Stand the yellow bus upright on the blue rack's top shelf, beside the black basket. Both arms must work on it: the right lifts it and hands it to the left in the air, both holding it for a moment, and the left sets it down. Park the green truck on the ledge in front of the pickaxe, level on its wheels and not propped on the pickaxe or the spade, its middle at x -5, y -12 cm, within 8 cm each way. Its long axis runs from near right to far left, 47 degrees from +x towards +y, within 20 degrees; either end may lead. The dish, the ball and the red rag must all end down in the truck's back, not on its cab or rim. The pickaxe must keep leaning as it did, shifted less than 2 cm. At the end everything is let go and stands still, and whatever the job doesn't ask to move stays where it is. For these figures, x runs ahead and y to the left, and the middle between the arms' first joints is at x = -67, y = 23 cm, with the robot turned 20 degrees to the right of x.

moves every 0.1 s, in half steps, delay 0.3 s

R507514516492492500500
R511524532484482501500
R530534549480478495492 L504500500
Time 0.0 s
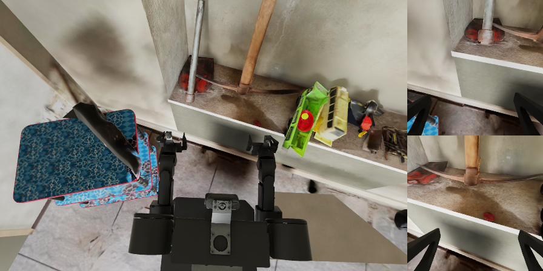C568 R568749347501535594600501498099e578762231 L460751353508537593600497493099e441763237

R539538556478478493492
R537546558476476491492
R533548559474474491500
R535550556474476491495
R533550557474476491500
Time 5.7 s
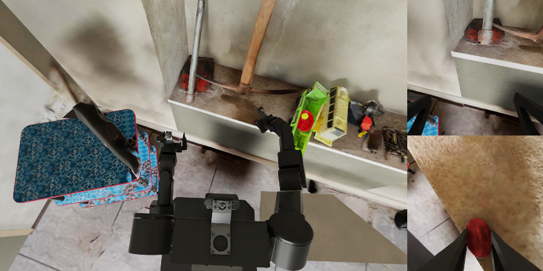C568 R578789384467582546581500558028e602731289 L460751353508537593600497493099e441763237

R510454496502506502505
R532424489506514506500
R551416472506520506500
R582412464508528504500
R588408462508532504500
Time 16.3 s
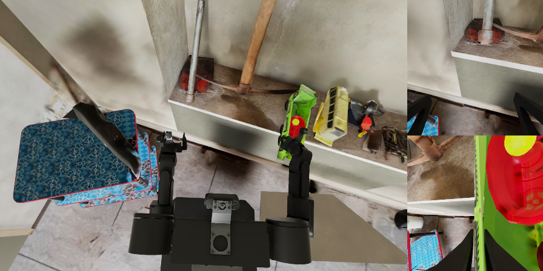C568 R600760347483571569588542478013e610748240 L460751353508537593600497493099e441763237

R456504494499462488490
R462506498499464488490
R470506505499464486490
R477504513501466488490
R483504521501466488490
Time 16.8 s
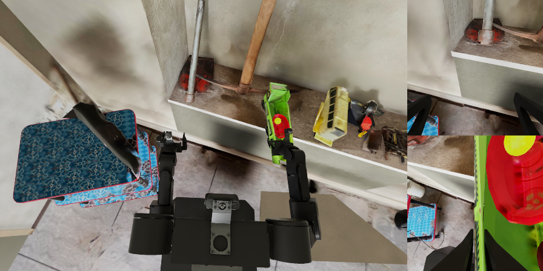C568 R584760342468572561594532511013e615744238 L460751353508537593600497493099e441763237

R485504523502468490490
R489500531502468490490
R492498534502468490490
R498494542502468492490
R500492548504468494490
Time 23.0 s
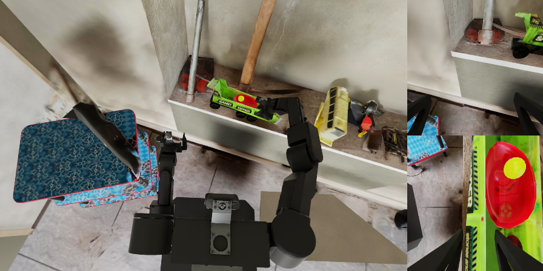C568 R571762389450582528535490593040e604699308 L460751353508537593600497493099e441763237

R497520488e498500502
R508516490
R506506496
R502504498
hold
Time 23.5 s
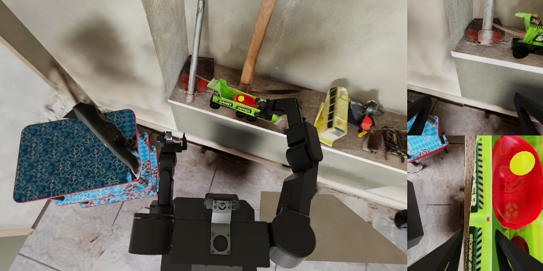C568 R571765388452584526535491593040e604699308 L460751353508537593600497493099e441763237

hold
hold
hold
R504498500
R504498500
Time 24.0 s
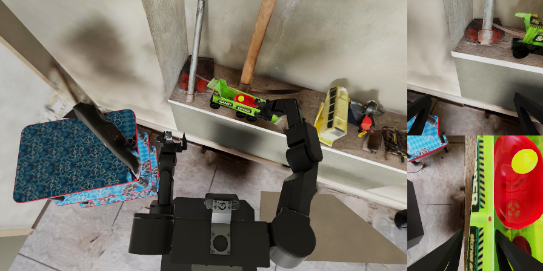C568 R571766388452584526535491593040e604699308 L460751353508537593600497493099e441763237

hold
hold
hold
hold
R500482502
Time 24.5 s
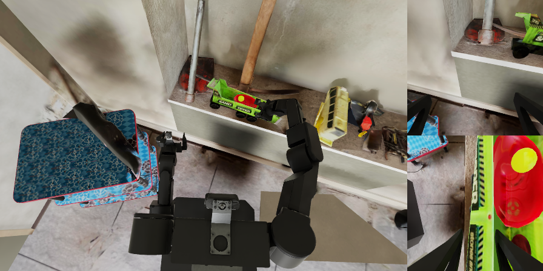C568 R572766388452584526535491593040e604699308 L460751353508537593600497493099e441763237

R500462502
R500436506502500502506
R500420510504500502506
R522422497504510508509
R541424486505520516507
R565458467505526518508
R568496455501528518505
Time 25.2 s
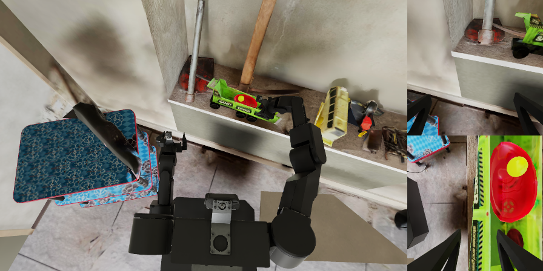C568 R572756387452584525537493593046e608700305 L460751353508537593600497493099e441763237

R556502453501526520506
R548492460505526520505
R552490462509526518506
R556496455509526518505
R556498455507528518506
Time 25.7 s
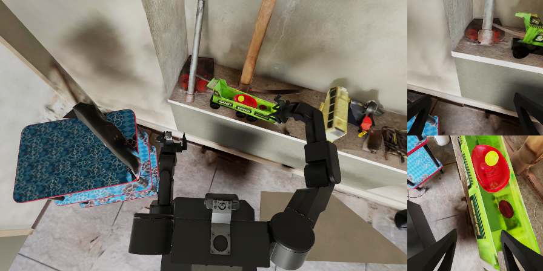C568 R587748379447575539560501580056e623707287 L460751353508537593600497493099e441763237

R554498457509528518500
R554494459511528518506
R556496457511530518500
R558496457511530516506
R556498457511530516500
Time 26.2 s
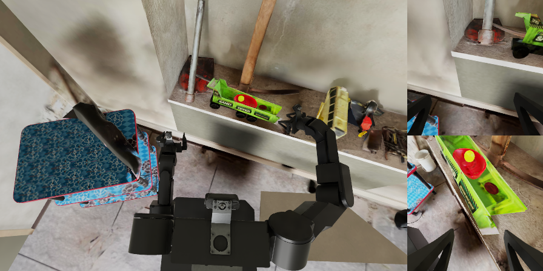C568 R601748369448563558579508561063e633713266 L460751353508537593600497493099e441763237

R556496461513530515506
R556498459515530513500
R558498459515532513506
R558500459515530513500
R558500463515530511506e491522438
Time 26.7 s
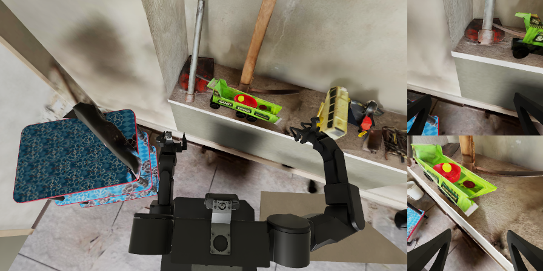C568 R617748360460548578591516537071e638714247 L460751353508537593600497493099e441763237

R563500467515534511500e485526443
R561500473519536513507
R549514474519530513505
R555518479519532515507
R567520481517536513506
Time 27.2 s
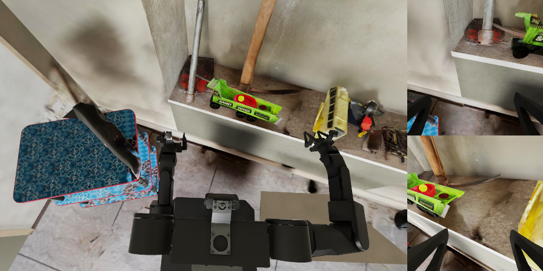C568 R635747351482533593597522511078e638717231 L460751353508537593600497493099e441763237

R573524485517536511508
R575532485514536509506
R552532490508524508500
R542526494506520508507
R546518498510522506506
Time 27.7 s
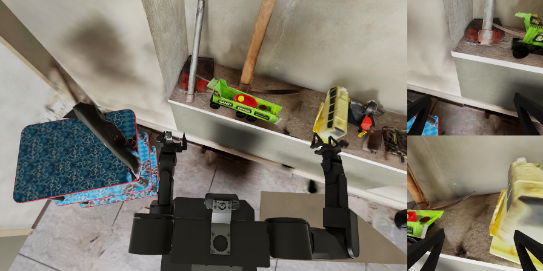C568 R649747347506515599595530490088e634724225 L460751353508537593600497493099e441763237

R546518500510522506500
R536518502508518506500
R532512503506514504505
R528510503504512502505
R524510505504512502500
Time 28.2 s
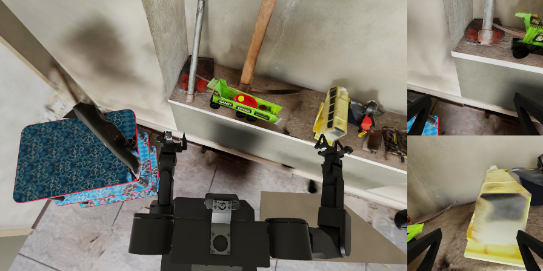C568 R658751345520509597591535478095e630729225 L460751353508537593600497493099e441763237

R520512505506510504500e483524515
R520512505506510504500
R522514501504512506500
R518510503504508504500
R510508504504506502500
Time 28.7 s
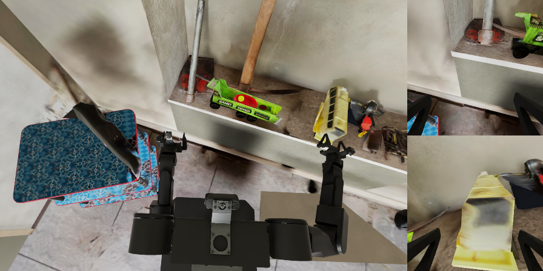C568 R663752346528505596589536472098e628731227 L460751353508537593600497493099e441763237

R508508504
R502510502
R502508502
R502508502
R502508502
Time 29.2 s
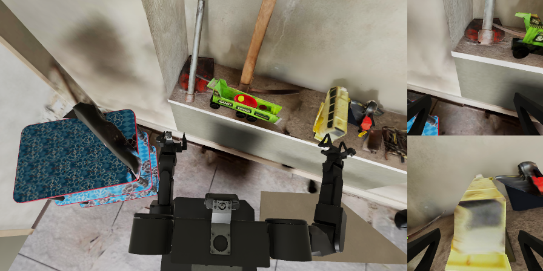C568 R666753346532503595588537470098e627732229 L460751353508537593600497493099e441763237

R502506504
R504502502
hold
hold
hold
hold
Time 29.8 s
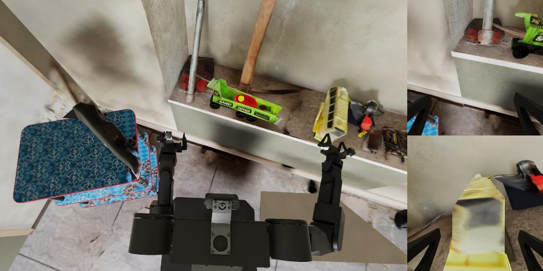C568 R666754346533503594587538469098e627733229 L460751353508537593600497493099e441763237

R505502528
R513504555498498502500
R515504569
R519510561
R520518545
R518518537
R511516528
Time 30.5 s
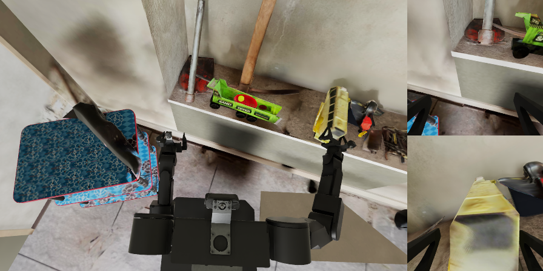C568 R669752356532502595587539470098e627733240 L460751353508537593600497493099e441763237

R509514520
R502512508496500500460
R498510502498500500460
R494506500498500500460
R496508500498500500460
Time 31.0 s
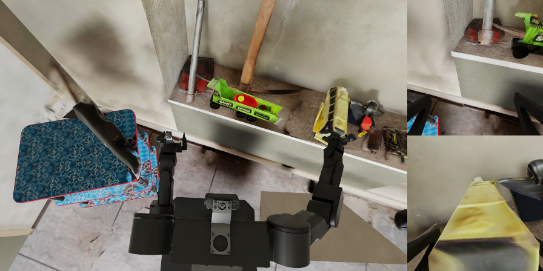C568 R672754364533503594587539469098e627731250 L460751353508537593600497493099e441763237

R496506500498500500460
R496508498498500500460
R492494498
R486480499
R476456493502496498490
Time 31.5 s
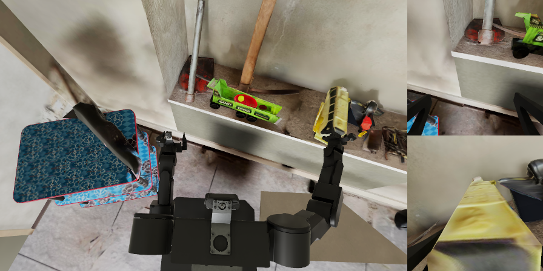C568 R672754364533503594587539469082e627730251 L460751353508537593600497493099e441763237

R463436488506492496490
R472440493508492496490
R466424496510488494490 L502496496500504500500
R463408490512488491490 L502492492498510500500
R455388484513486487490 L502488490498512500500
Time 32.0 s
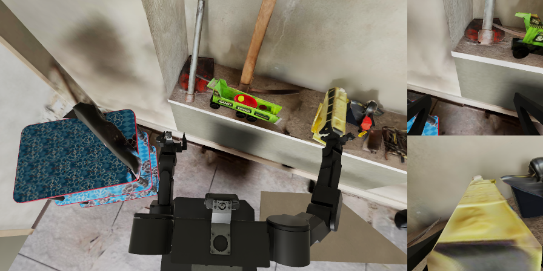C568 R668752363533507594586538467082e627732246 L460751353508537593600497493099e441763237

R473404489512490489490 L494488492502506504500
R471404487514488489490e509492472 L498490490502506502500
R463406480512486489490e508492466 L499492486498510502500
R451402472511484487490 L495490482498512502500
R457418482511486487490 L491492486500508502500
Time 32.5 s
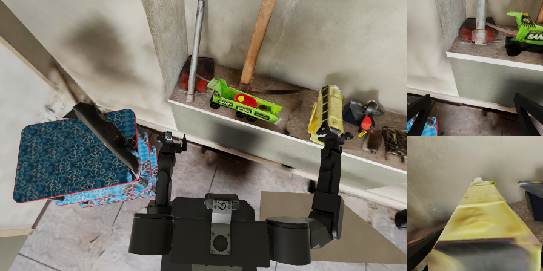C568 R659744361526506596589536473082e628732240 L462750352514538592599496487099e438762238

R457410482513486487490 L493494486498508502500
R455408476511484487490 L499494484498512502500
R443402471511480485490 L493488484500512504500
R455418478511484487490 L491492486498508504500
R451422478511482487490 L493494486498508504500
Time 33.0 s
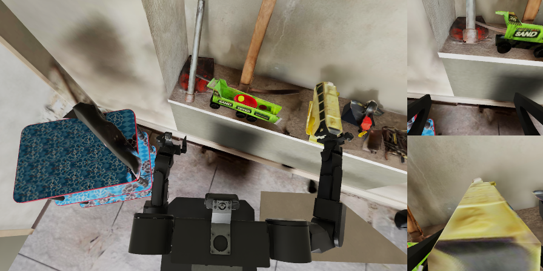C568 R650734357518503598593533482082e628732233 L463748349523539589597495477099e434761237

R445422472509480488490 L499490484498512500500
R436418467509478486490 L493488482500512502500
R453428478512484489490 L491494488500506504500
R449432480512482491490 L495492484498510504500
R441434475508480490490 L501488478498518502500
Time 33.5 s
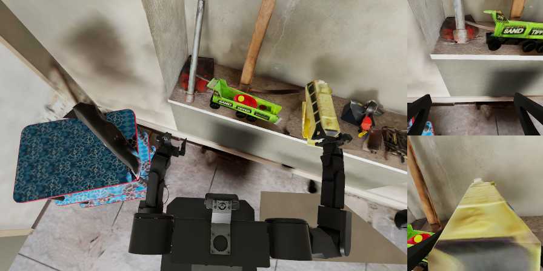C568 R639724351505500600596527495082e630729226 L464746346532540586594496467099e428759237

R428432467507476488490 L495480476500520506500
R422432467509472488490e509482480 L493484476498520506500
R420438468507472488490e507484484 L497482476498520504500
R424442467508476490490 L495482478498518504500
R420450466506474490490 L497478478500520504500
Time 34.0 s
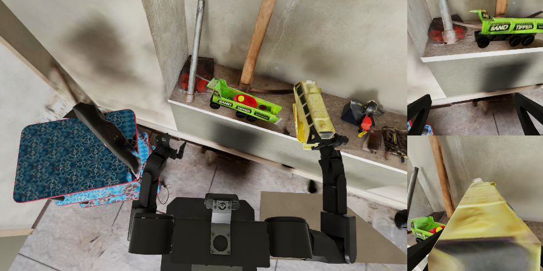C568 R625716345488499599597522512082e632725220 L465743342544542580588497453099e419755237

R416454466506472490490 L497478480500520506500
R416454468506472490490 L495478482500520506500
R414462468506472490490 L499474482502520504500
R412468468503470488490 L497474484502520506500
R412476466501470488490 L499474484502520504500
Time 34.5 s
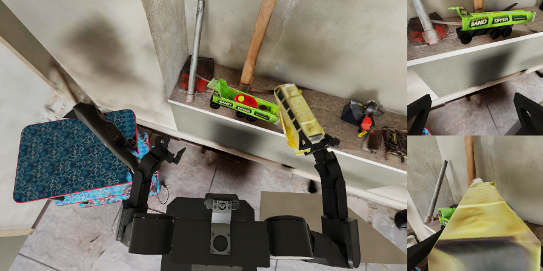C568 R608710338469500595594517530082e633723217 L466740335558545568577496437099e409749238

R412478466502470490490 L499474484502520504500
R412482466502470490490 L501478484502522504500
R410484466502470490490 L499480484502520506500
R414482468502470490490e509490522 L501482484500520506500
R415478470504470490490e507494528 L503482482498522506500
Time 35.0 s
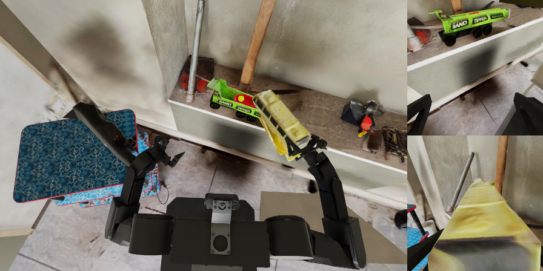C568 R591709332450505587586511549082e635719218 L467734330569546556564498423099e400743240

R417476474506470492490 L501482486500522506500
R415484470504470490490 L499484486500520506500
R417490470504470490490 L499486484498520504500
R417492470504470490490 L501484484500522504500
R421494472503472488490 L499484486500520506500
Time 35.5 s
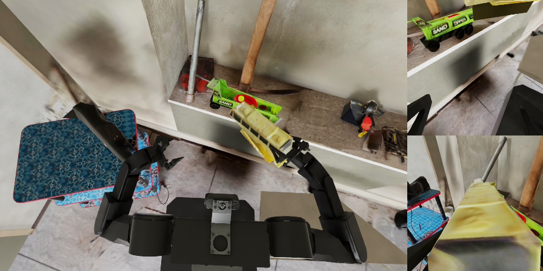C568 R572712327433513573574509566082e636719223 L469729324577548542548500412099e392736245

R421492472506472490490 L499484486500520506500
R419492470506470492490 L501484484500520506500
R416494468504470494490 L501486486500520506500
R418494468504470494490 L501484484500520504500
R418492468506470496490 L499484484500520504500
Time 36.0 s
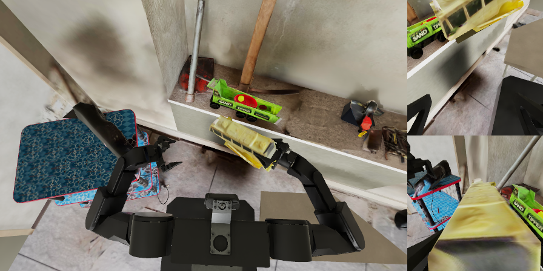C568 R555716322421523556559505581082e637719233 L470725318583550526530500405099e387728250

R421490470506472496490 L499484484500520506500
R420492468504472496490 L499484486500520506500
R420490466506470496490 L501484484500520504500
R420488466508470496490 L499486484500520504500
R427488469508474498490 L499486486502518504500
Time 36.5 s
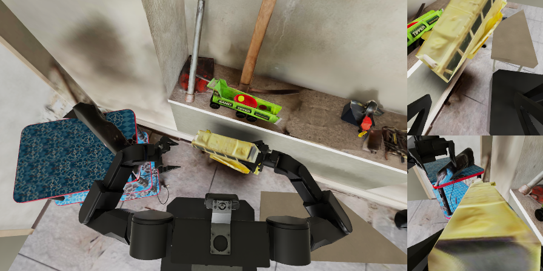C568 R537720316412531537540504592082e632725246 L471721313585552510511501401099e383722256

R441488473506478498490 L498488492502514504500
R453488476504482498490 L500490494500510504500
R471484485506488502490 L498496498
R475484487506490502490 L496498500
R477488489504490500490 L496498500e490482502
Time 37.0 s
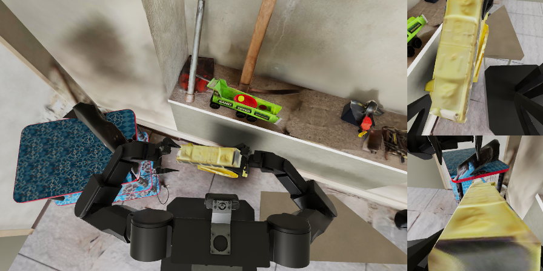C568 R521722311409536520522502598082e624731258 L472717309584554497496502400099e382717261

R475486489504490502490 L498498502e490482504
R480488493504492502490 L496500502
R484490493504494502490
R484488495504494502490
R484490495504492502490
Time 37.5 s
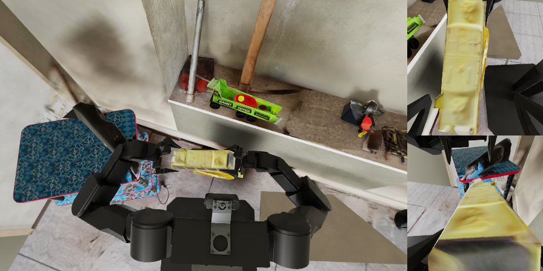C568 R515722307408537512513500599082e620732264 L472717308584554495493501400099e380714262

R482488495504492502490
R488488499
R494486498
R500488500
R500488500
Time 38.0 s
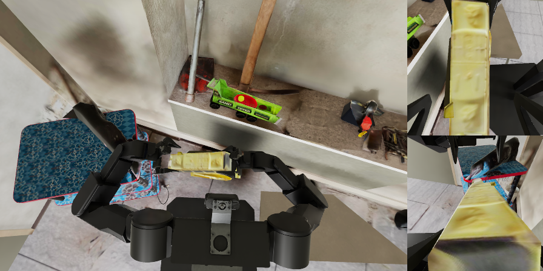C568 R511723306408538508508500600082e618733267 L472717308584555495493502400099e380714262

R500490502
R500494500
R500494500
R500496500
hold
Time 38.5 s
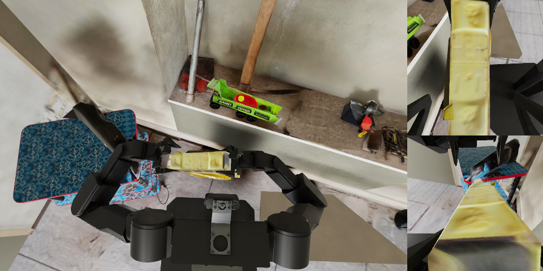C568 R511722306408538508508499600082e618733268 L472717308584555495493502400099e380714262

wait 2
L516516503500502498500
L534530504
L552536504498502494500
L560536497498504490500
L554534496496504492500
L546532494494502494500
L538526490496502496500
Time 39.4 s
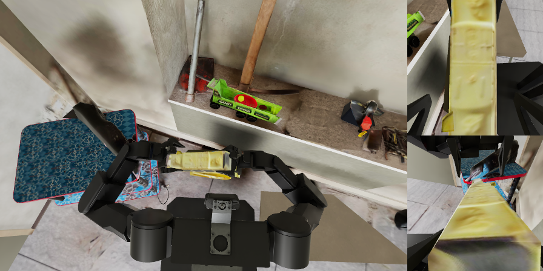C568 R511722306408537508508499600082e618733268 L476721310583556497494503400099e384718264

L532522491
L528520491
L526518491496502496500
L522516489494500496500
L518514491
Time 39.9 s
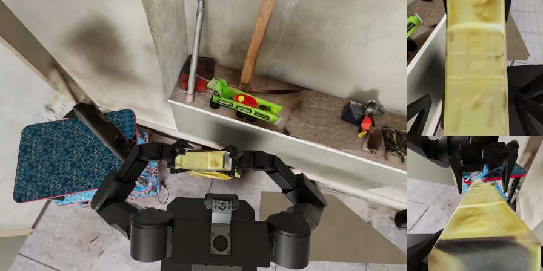C568 R511722306408537508508499600082e618733268 L485727311584554496493504400099e391727267

L518514489
L520512489
L522514489
L518512489
L512508489496502496460
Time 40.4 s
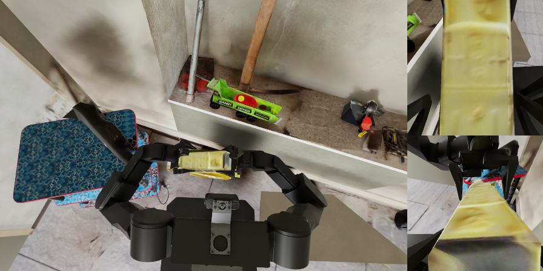C568 R511722306408537508508499600082e618733268 L488730311584554497494503400099e394730268

L508506492498502498460
R500500496 L506506494496500498460
R498502494 L506506496496500498460
R498502494 L506506496496500498460
R498502494 L506506496498500498460
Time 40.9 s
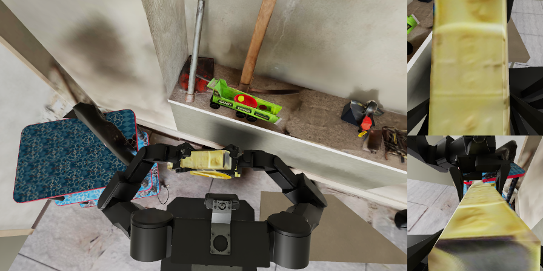C568 R511721307408537509509499600082e618733268 L490730310585553496493503400081e395732268

R500500494 L504504496
R500500496 L504504496
R500500496 L504502498
L504502498
hold
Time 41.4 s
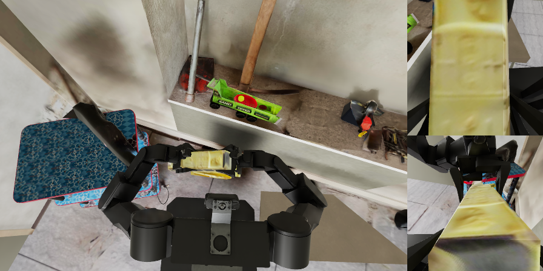C568 R511722307408537509509499600082e618733268 L490731310585553496493503400081e396733267

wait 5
R500500498500500500519
R500500498500500500519
R500500498500500500517
R505512512496504496500 L496490502
R505512512496504496500 L496488502
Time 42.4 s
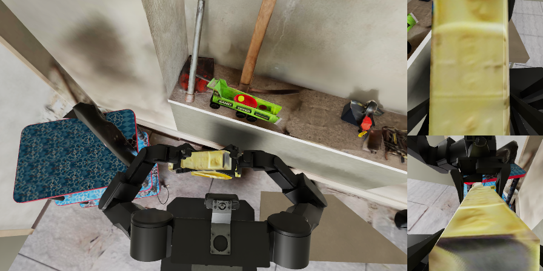C568 R511721307407537508509498600082e618733268 L490731309585553495493502400081e396733267

R502510510496504498500 L496490502
R502508510 L496492500
R524488505 L498492500
R546466502 L498494500
R552462504504504496500
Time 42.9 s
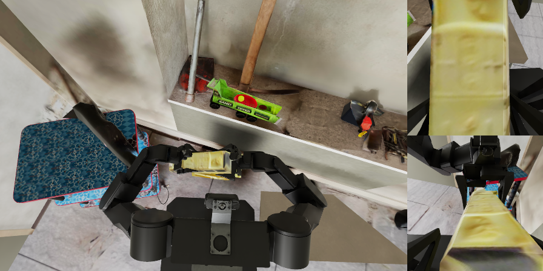C568 R510720305407536507507497600098e618733268 L491733309585553494493500400081e396734267

R556456501508504496500 L490488506500494500490
R554448492 L480478509498490500490
R560448495506502496500 L474474507500488502490
R566442495506502496500 L458460510498480502490
R570438491506500496500 L447446512496474500490
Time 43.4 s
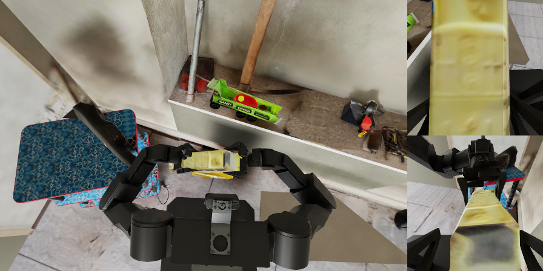C568 R519713305407535506507502600098e625726266 L491731310585552496495501400081e395733267

R548460496508502494500 L438444511498472502490
R520486501508504496500 L442452509498474502490
R500498494 L448456506498476500490
R498500492 L446458508496474500490
R498498492 L444458511496474500490
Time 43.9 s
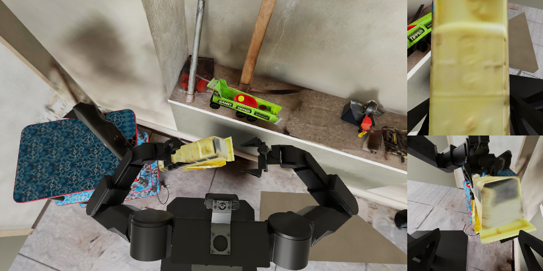C568 R532701305407537508508500600098e635713261 L479718314584553514517499401081e387725261

R498498492 L446460510496474500490
R500498496 L445460513496474500490
L442462511496474500490
L445464513498474500490
L445464515498474500490
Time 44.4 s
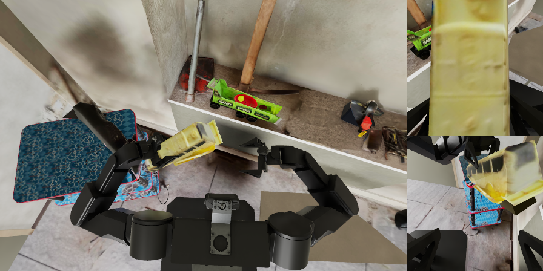C568 R532701304407537508508498600098e635713261 L466707318579552532539496408081e379715253

L443464515496472498490
L451472512496478500490
L450474510498478500490
L443470515496472498490
L435466517496470498490
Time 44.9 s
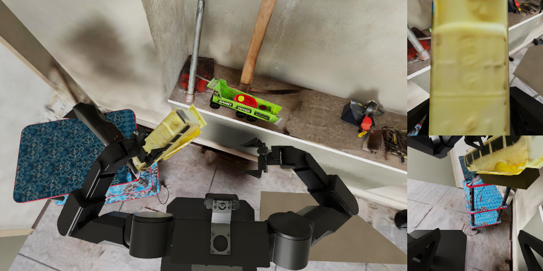C568 R532701304407537508508498600098e635713261 L454697322572551547558493419081e374708246

L435466517498470498490
L433470519498470496490
L429472519496470498490
L425474519496468498490e491476478
L421476520498466498490e491474476
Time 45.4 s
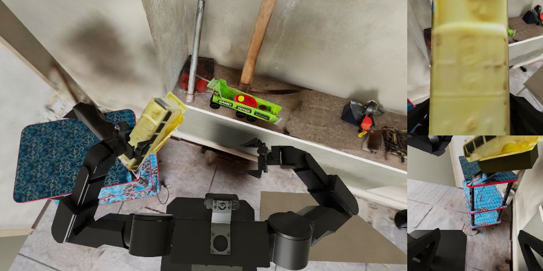C568 R532701304407537508508498600098e635713261 L440689325560551562575491435081e373705240

L419484518496466498490
L419486516496466496490
L417488516496466496490
L416492512494468496490e495484478
L414500510494468496490e495482476
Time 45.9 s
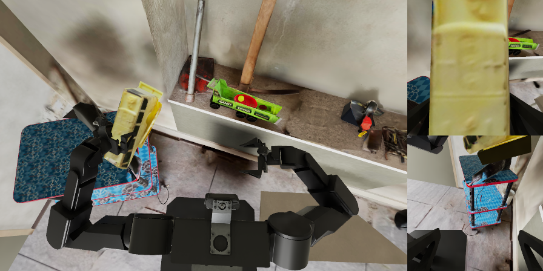C568 R532701304407537508508498600098e635713261 L423682329541551576590487459081e372702235

L412502508494468498490
L414504506496468496490
L416508504496468496490
L416518502494470492490e501494476
L416524500494472492490e501492474
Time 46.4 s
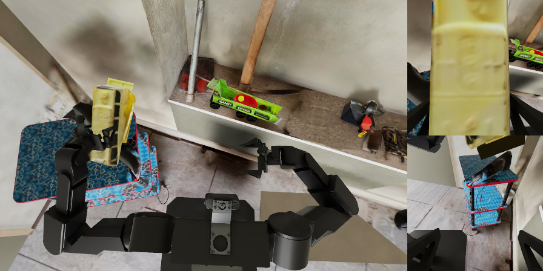C568 R532701304407537508508498600098e635713261 L404680331521552583598484485081e372701231

L416528498490472494490
L418524496494472494490
L420526494494472494490
L418536492494472490490
L420540494492474490490
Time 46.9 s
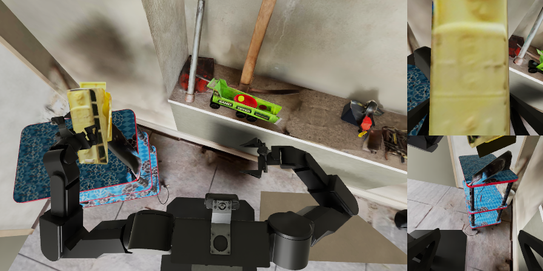C568 R532701304407537508508498600098e635713261 L386683331503555584598482509081e372700227

L420540492492474490490e499492482
L422542492492474490490e499486482
L423546489490474490490
L426544491491476488490
L426546491489476488490
